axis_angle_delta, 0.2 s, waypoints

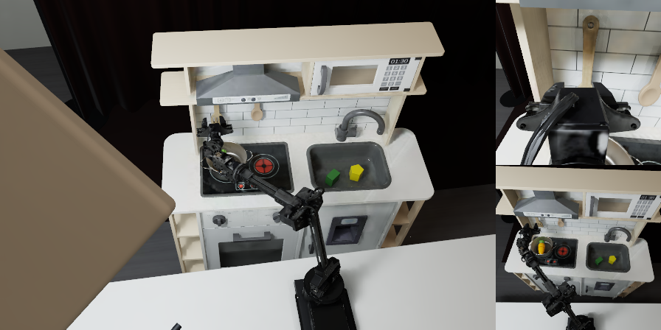R 438 253 226, 98 1 -19, 2 -100 2, 36. Camera -505 271 1289, 59 -7 -80, -12 -99 0

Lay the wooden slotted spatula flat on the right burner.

position: 1.7 -1.0 0.2; rotation: 0.18 -0.64 -0.75 4.0; gripper: 3.7
